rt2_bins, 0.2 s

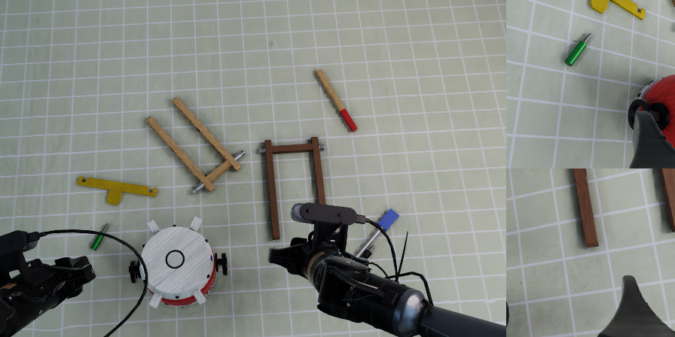R 243 -56 103, 45 8 -89, -12 -98 -15, 31. L 216 292 163, 52 -30 -80, 12 -90 41, 24. Camera -5 42 1074, 37 -2 -93, -4 -100 0

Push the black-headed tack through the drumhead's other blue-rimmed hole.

0 143 97 121 129 151 96 162 128 128 128 128 128 128 192
